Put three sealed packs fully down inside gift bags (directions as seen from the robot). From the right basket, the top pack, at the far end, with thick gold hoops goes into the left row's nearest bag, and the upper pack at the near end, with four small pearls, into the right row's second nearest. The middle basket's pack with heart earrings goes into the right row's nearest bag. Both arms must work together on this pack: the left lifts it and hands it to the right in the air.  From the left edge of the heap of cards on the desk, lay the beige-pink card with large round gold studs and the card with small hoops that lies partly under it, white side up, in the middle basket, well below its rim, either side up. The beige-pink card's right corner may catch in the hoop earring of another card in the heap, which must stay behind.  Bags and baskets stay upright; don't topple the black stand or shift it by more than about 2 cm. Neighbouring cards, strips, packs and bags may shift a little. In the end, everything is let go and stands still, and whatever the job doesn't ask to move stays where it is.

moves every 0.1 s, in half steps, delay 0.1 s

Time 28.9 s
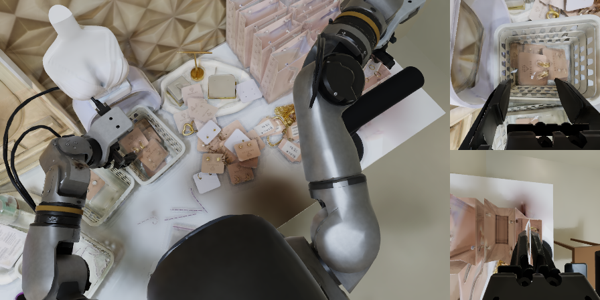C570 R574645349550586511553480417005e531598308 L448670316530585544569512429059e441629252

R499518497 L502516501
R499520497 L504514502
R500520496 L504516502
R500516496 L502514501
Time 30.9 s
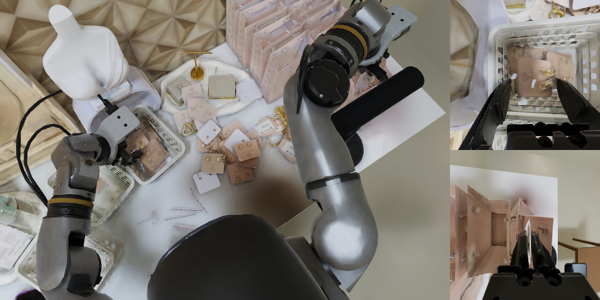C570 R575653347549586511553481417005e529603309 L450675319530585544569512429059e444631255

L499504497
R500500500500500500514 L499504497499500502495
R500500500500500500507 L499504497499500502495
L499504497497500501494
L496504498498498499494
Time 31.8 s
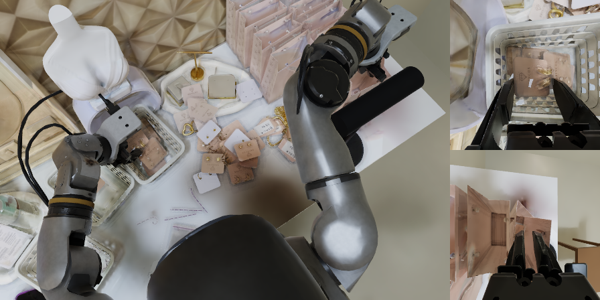C570 R575653347549586511553481417012e529603309 L450675319530585544569513428048e444631255

L496502498500498500494
L499502497498500499495
L499502497498500499494
L497504496498500499507
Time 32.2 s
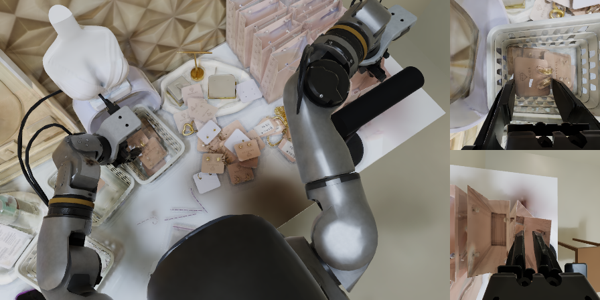C570 R575653347549586511553481417012e529603309 L450675319530585544569513429046e444631255

hold
R498482504 L500490496
R497466505 L499480493
R489442508 L499462488
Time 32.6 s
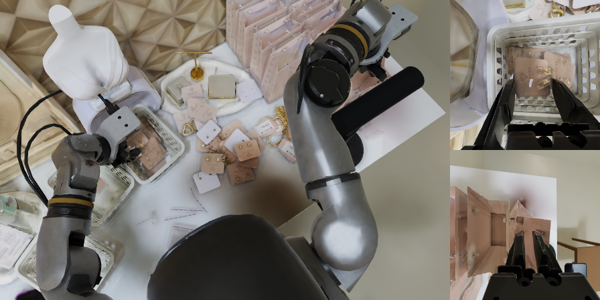C570 R575652347549586511553480417012e530601309 L449675319529585543569513429046e444630255

R483428507 L506446489
R486450504 L509452496
R493478501 L512468504505502496500
L511480508
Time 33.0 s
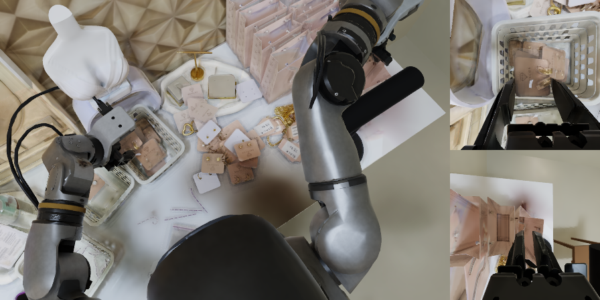C570 R573642348549586511553481417012e531596308 L448671316527587542570512429046e441628253

L507482508
L507484508
R496500503 L509482509505504498500
L508486506
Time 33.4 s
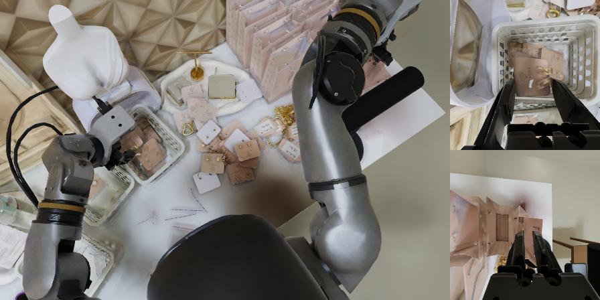C570 R573642348550586511553480417012e531596308 L448670316528586542570512430046e441628253

R496500503 L507492504
L504496502
hold
hold
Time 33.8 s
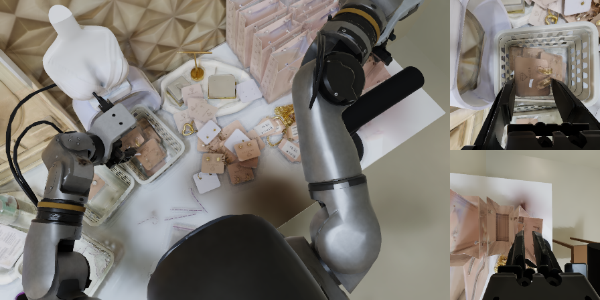C570 R573642348550586511553480417012e530595308 L449668317529585543569513429046e441628253

hold
R470488502506494506533 L497492494499498497500
R443478501510488510533 L495486488
R430470495510486510521 L492480485497498496500
R465482488504494505500 L494488490
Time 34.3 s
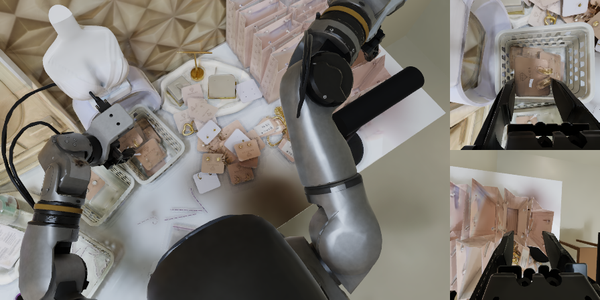C570 R565639350544588519559487420042e526593306 L449667316530585543569512429046e440627252

R463484494505492507500 L493486487497498496500
R450482501508488511500 L492484485497498494500
R436478502511484513500 L491480484497498494500
R435484504510482515500 L494482486497498494500
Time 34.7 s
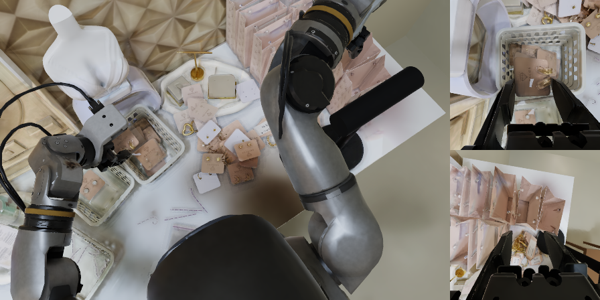C570 R555636350537589526566495425044e519590303 L447664313532585542570509429046e439626251

R434488506509480516500 L492484485497498494500
R442490508509482516500 L494488486497498494500
R435496507508480515500 L493492487497496494500
R429502505507478517500 L494496490497496494500
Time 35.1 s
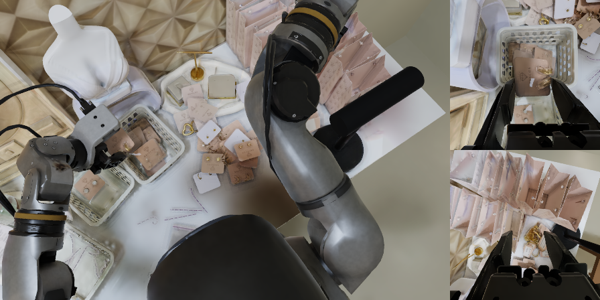C570 R543634352524590536574506434044e515588300 L446661311534584541571506429046e438625249

R433504503505478516500 L494498490497496496500
R431508502505478516500 L494500490497498494500
R428512500504476518500 L492500489497496494500
R432514500505478516500 L494502490497498494500
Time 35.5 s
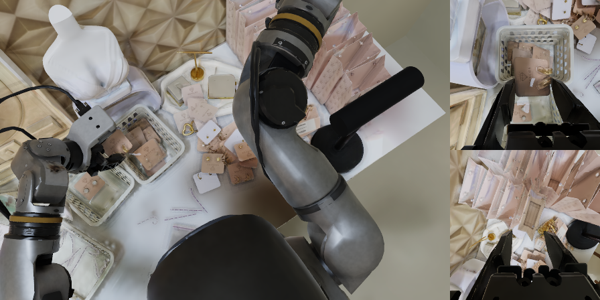C570 R530635353510590542582517445044e511588298 L446660310536584541571503430046e437624248

R433516498504478518500 L492502489495496493500
R428520498504476518500 L493504487494496490500
R438518497503478515500 L491504486495496493500
R437522496502478517500 L491502486496496491500
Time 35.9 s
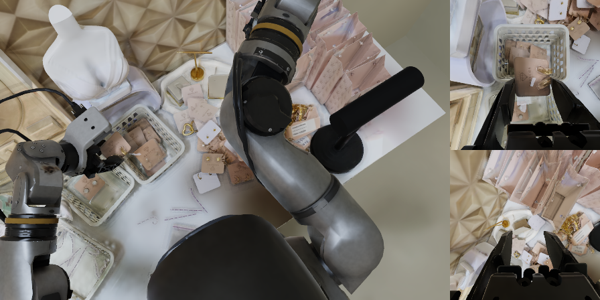C570 R517638354493589545587527459044e508590296 L445660308539583539572499431046e437624248

R431524493502476517500 L492504485494496490500
R440522493502478517500 L493506487494496490500
R439524488501476516500 L491506486494496490500
R437528487500476518500 L491506486494496490500
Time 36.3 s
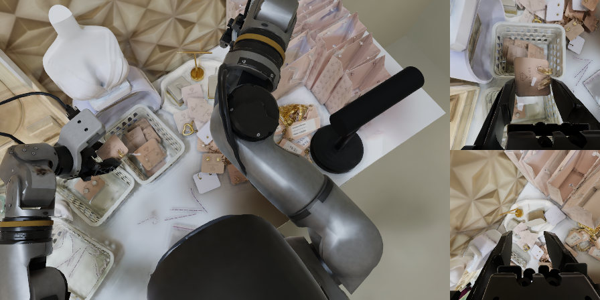C570 R505642353478587545589537473044e505594295 L445659307543582538572494431046e436624247

R438528485499476515500 L491506486496496491500
R438530481497478519500 L490506485494494490500
R438532476496476520500 L491506484494494490500
R444530477497478519500e488534501 L492506485494496490500
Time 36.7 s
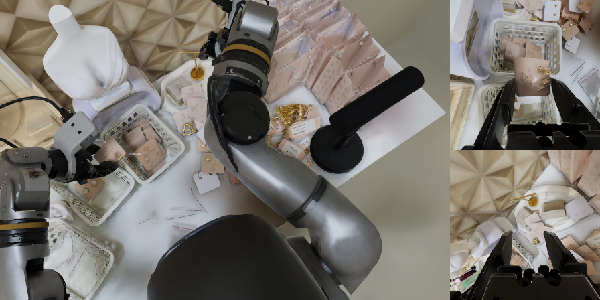C570 R493647350462584539587546485044e503598295 L444659305546581537573489432046e436624246

R446528474494480520500e490536502 L492506485494496490500
R442526469492480523500 L491506484492496489500
R450516476494484524500 L491506484494494490500
R447516472493482526500 L491506484492494489500
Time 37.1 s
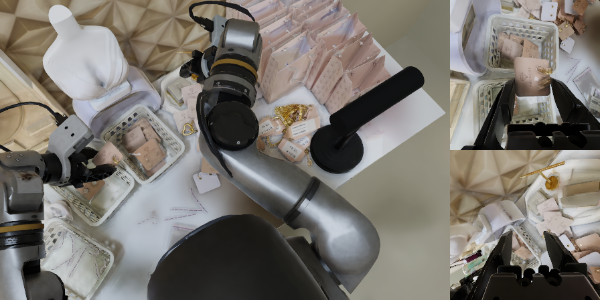C570 R483653344448580529583556494044e501604294 L443659303550579536573484434046e435623245

R444520466489480528500 L491506482493496487500e495490493
R457518470491484522500 L493506487494496490500e496488495
R454516467491484525500 L492506485494496490500
R446516460489482528500 L493508483492496489500
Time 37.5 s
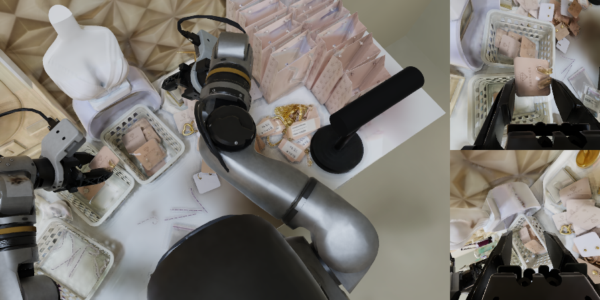C570 R474657339434572519574568499044e501608295 L442659301554577534573478435046e435622244

R439516452486480535500 L488506480491494486500
R439510452487480538500 L489506478490494485500
R440504450486482540500 L491506484492496489500
R442498451485482542500 L494508490496496495500
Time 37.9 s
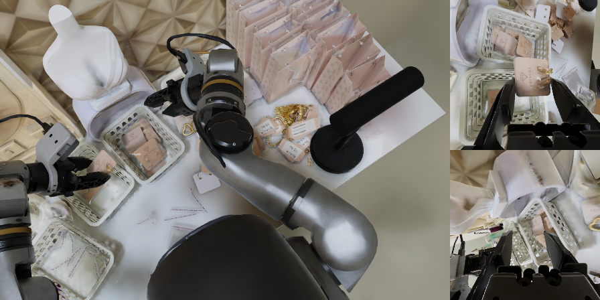C570 R464660330420560504560580501044e500613294 L441659299559574533572470438046e435622244

R446494453482484543500 L497508494
R447492451483486541500 L498508495e497490496
R449490446481486540500e503538495 L498508495e496488498
R454490442481486540500 L498508495
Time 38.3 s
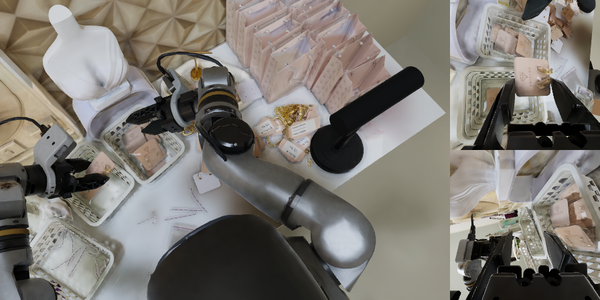C570 R454661321409540490540591497044e501618294 L440659298559574533573470438046e434621244

R468490458487490529500 L499506497
R475488466494488520500 L496502498
R477492470498488512500 L496502498
R478496464497486510500
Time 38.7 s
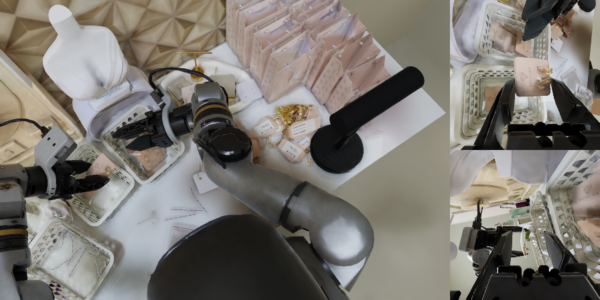C570 R448661313405525480527596494044e501623293 L440660297559574533573469439046e434621243

R485496476496492507500
R489496483497492505500
R491496484500492504500
R490496485501492503500
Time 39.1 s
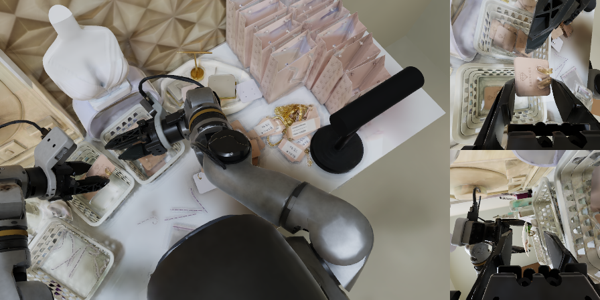C570 R446660307407522472525597495044e501624292 L440660297559574532573468439046e434620243

R493498487502494501500 Le500488504
R493498487500494500500 Le500486504
R492498489500494500500
R491496486502494501500 L503504499
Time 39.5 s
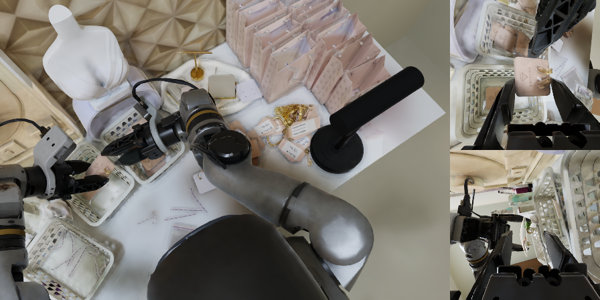C570 R444661304408523467525597497044e501624292 L440660297559574533573469439046e434619243

R494494494
R497496501
R499494506
R499496506
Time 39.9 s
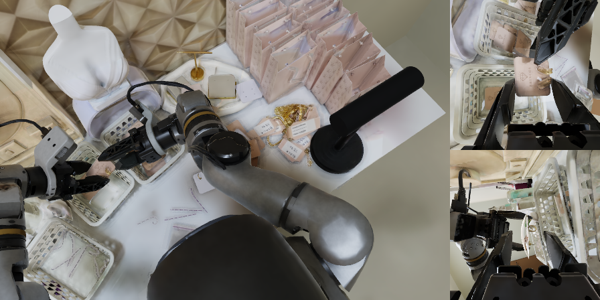C570 R443661302409523465525597499044e501624292 L441660297559574532573469439046e434619243

R499496506
R499496506
R500496504
R500496504
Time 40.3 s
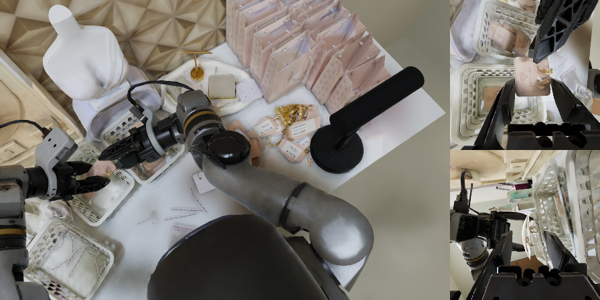C570 R443661303409523465525597499044e501624292 L441660297559574532573468439046e434619243

R501496503
hold
hold
R499502497
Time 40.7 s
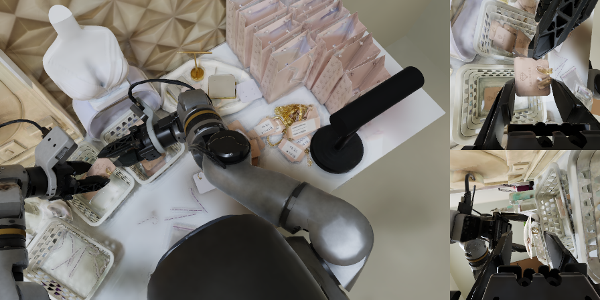C570 R443660304408522466524597498044e501623292 L441660297559574532573469439046e434619243

hold
hold
hold
hold
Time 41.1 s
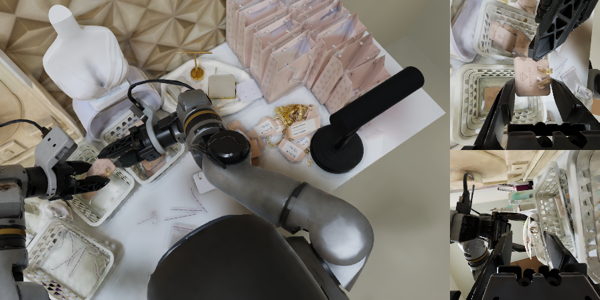C570 R443660303409523466525597499044e501623292 L441660297559574532573469439046e434619243

R502502496502498501492
R505502496504496505492
R504504497505496503484
R504506502503498499484
R504506502501500498484
